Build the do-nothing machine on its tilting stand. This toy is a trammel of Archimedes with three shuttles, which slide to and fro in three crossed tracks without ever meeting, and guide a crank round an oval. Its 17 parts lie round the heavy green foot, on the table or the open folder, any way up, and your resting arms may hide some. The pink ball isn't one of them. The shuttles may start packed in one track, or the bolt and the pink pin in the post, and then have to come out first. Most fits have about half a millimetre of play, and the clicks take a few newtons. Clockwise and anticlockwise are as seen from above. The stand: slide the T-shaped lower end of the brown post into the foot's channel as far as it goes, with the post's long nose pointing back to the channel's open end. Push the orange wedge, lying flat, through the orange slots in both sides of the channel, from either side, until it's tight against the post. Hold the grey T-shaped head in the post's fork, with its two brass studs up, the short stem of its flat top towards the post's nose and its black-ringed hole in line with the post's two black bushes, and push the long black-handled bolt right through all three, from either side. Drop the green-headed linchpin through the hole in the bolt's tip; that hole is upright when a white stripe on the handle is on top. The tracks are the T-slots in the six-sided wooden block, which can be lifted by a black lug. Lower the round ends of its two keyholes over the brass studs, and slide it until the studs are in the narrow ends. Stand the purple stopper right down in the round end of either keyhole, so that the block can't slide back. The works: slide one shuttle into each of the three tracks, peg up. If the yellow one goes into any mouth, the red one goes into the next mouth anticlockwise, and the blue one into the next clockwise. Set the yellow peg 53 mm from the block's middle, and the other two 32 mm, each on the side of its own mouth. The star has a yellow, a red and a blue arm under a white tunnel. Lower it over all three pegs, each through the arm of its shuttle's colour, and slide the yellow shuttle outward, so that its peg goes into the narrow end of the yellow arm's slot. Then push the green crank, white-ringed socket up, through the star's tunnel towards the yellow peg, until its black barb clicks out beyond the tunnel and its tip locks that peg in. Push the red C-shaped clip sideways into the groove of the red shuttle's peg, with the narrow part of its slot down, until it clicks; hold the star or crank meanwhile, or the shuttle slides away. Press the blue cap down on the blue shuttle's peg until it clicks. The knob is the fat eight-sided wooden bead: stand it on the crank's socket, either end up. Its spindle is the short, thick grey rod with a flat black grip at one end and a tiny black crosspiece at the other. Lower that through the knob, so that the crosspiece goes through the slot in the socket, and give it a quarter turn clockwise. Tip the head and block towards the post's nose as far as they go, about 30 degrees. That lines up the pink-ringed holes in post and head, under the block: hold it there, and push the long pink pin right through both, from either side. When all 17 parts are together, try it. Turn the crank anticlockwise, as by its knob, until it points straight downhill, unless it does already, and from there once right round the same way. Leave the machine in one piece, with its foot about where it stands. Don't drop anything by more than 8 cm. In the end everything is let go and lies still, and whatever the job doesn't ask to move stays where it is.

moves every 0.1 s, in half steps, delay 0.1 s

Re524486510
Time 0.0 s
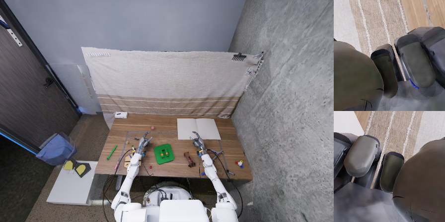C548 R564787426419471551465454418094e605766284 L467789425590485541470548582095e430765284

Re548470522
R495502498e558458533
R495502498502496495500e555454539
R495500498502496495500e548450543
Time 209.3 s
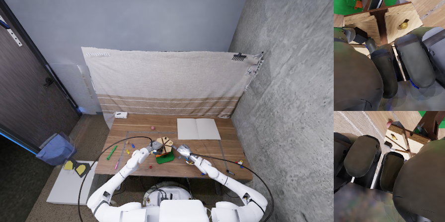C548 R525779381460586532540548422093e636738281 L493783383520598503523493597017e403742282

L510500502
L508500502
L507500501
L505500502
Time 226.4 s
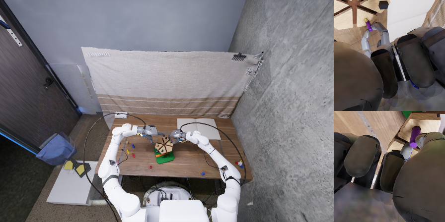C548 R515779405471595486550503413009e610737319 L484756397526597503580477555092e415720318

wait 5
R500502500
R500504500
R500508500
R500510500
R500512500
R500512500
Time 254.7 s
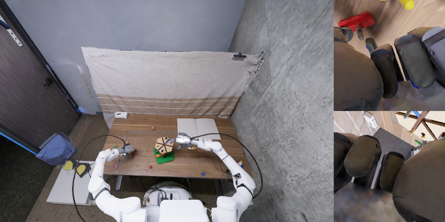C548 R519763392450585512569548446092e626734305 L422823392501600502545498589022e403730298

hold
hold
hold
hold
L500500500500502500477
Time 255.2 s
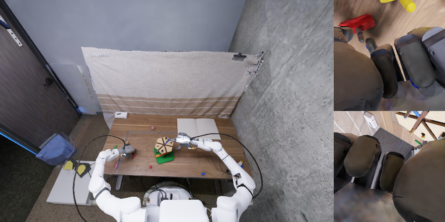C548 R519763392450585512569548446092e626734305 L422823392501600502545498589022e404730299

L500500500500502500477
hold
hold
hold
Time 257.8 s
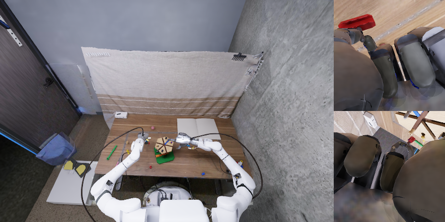C548 R519763392450585512569548446092e626734305 L462780408496600500472499596005e407736298

L549488503499492498497
L531500499
L516500500
L510504497
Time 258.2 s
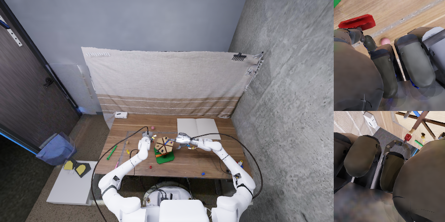C548 R519763392450585512569548446092e626734305 L470779408497600500469499595005e412738304

L509506495
L515510494
L515510494
L513508495
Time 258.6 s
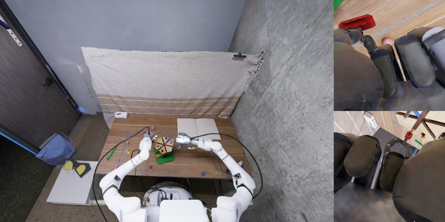C548 R519763392450585512569548446092e626734305 L472780408497600500468499595005e414739305

L510506497
L505504497e498492505
Le496490505
hold
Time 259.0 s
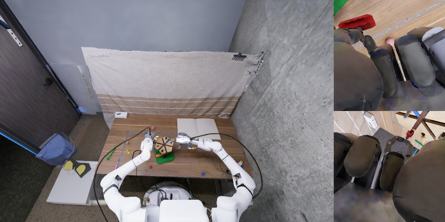C548 R519763392450585512569548446092e626734305 L473781407497600500468499595005e414739306

hold
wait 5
L504500498
L507502496501498502497
L509502495
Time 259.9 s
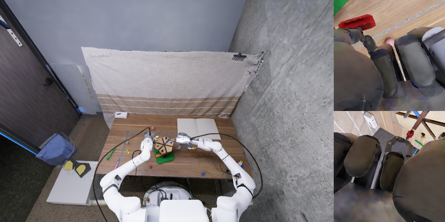C548 R519763392450585512569548446092e626734305 L473781407497600500467499594005e414738306

L515502494
L516500496
L517498498
L517498498e503492510
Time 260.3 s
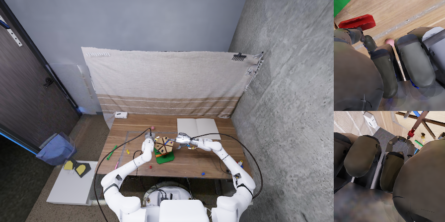C548 R519763392450585512569548446092e626734305 L475781406496600500467499594005e415739307

L514500497e501490511
L508498498
hold
hold
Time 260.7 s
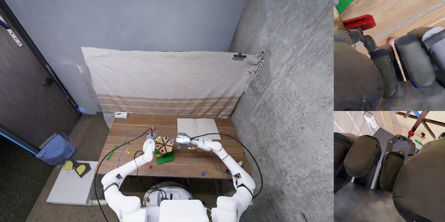C548 R519763392450585512569548446092e626734305 L477781406497600500467499595005e416738308

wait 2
L512502498498500501498
L523502497
L536502495
L535500493498500501498
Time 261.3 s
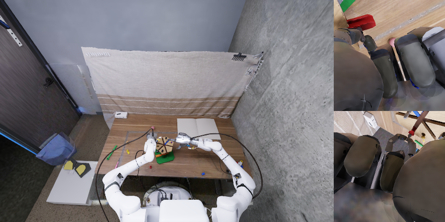C548 R519763392450585512569548446092e626734305 L480781405496600500467499594005e417738310

L535500493e518492525
L535500493e517490523
L535500493
L531500495
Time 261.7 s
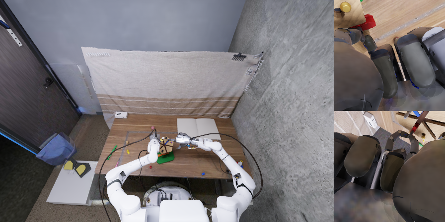C548 R519763392450585512569548446092e626734305 L486781404496600499467500594005e420737314

L525500496
L519500497
L519500497
L519500497
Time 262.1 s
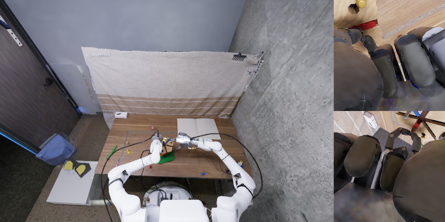C548 R519763392450585512569548446092e626734305 L490781403496600499467500594005e423737316

L512500498
L512500498
L512500498
L511500499e505492509
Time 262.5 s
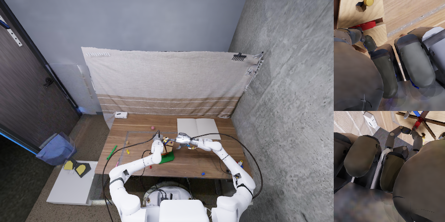C548 R519763392450585512569548446092e626734305 L492781402496600499467500594005e424737317

L506500499e501492506
hold
hold
hold
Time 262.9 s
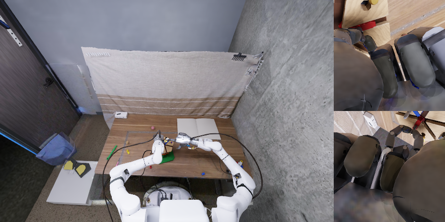C548 R519763392450585512569548446092e626734305 L492781402496600499467500594005e425736317

hold
L500500500500500500525
L500500500500500500525
L500500500500500500516
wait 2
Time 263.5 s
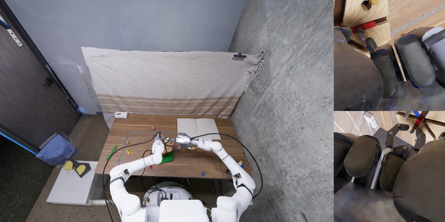C548 R519763392450585512569548446092e626734306 L492781402496600499467500594024e425736318

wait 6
R503498528498500492500 L500478500
R508494557495500487500 L501454502
R507482578496500484500 L496448505502500499532
R507478580498500483500 L488456504502500499532
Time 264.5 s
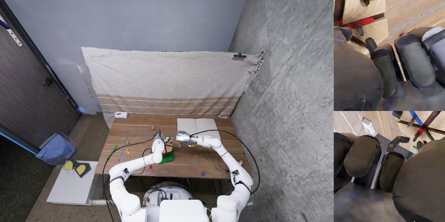C548 R521764400457590509573541445092e622731313 L493775402496600498467500594040e424734318

R503478564500500487500 L487472500500498500516
R502480563500500487500 L465492498502496499500
R504486568497500486500 L441510495e454488470
R501486549497500490500 L451516492e463488477
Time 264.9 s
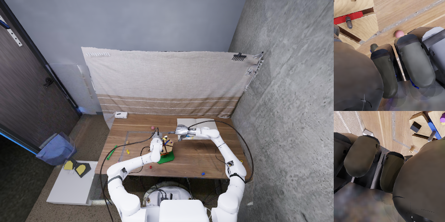C548 R523762412466594507577532444092e614725323 L486773401497600499466500594055e420731317

R496484522 L452516491501496502500
R497494504 L448522491502496499500
L431532489500494500500
L431532489500494500500
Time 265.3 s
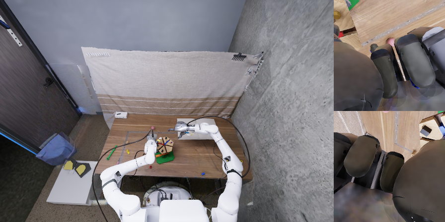C548 R522760415468594507577531444092e610722327 L475777400496600500463499593055e412731309

L431530489500494500500
L431530489500494500500
L431528489502494499500
L431530489502494499500
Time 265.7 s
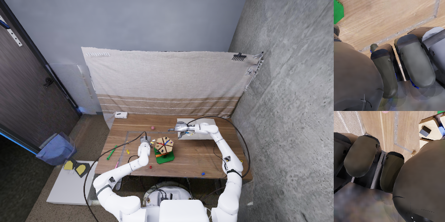C548 R522760415468594507577530444092e610722327 L462783398497600500460498592055e405731300

L431530489500494500500
L431530489500494500500
L429528490502494499500
L426528489500494500500
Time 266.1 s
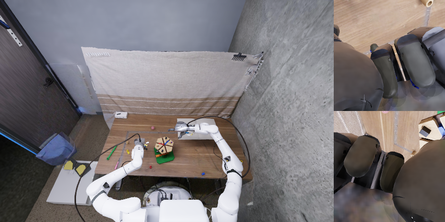C548 R522760415468594507577530444092e610722327 L449789396498600501456498590055e400729291

L426530489500492500500
L426530492502492499500e484490457
L426530489500494500500
L425530488501494502500
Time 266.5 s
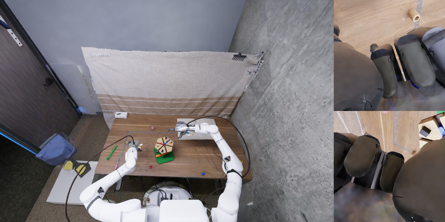C548 R522760415468594507577530444092e610722327 L436795394499600501453498588055e396726283

L425528490501494502500
L428530488500494500500
L427530491500494500500
L432528491501494502500
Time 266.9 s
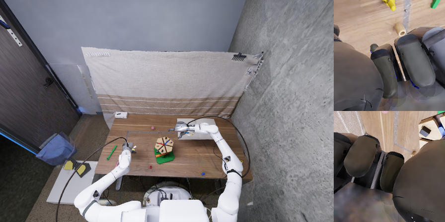C548 R522760415468594507577530444092e610722327 L423800393499600502450498587055e393722277

L439522492501494502500e496496480
L455518492e500502482
L463516495
L472514494499496498500
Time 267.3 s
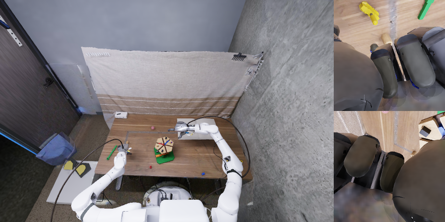C548 R522760415468594507577530444092e610722327 L414804391498600502448497585055e392720274

L471508497
L479506500
L481506499
L483506498e502514487
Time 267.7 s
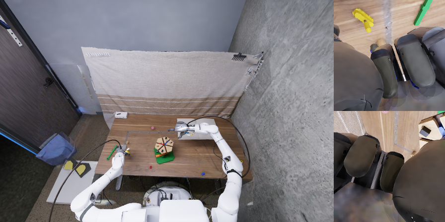C548 R522760415468594507577530444092e610722327 L410806391499600502447498585055e392720273

L481506499503498501500e502518487
L486508499
L492506498
L497502499
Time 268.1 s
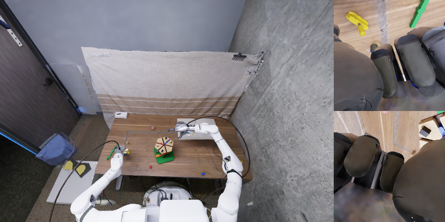C548 R522760415468594507577530444092e610722327 L407807390498600503446497584055e392721271

hold
Le503510496
Le503508496
hold
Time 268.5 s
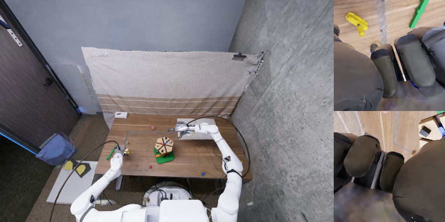C548 R522760415468594507577530444092e610722327 L407807390498600503446496584055e393721271

hold
hold
hold
hold
hold
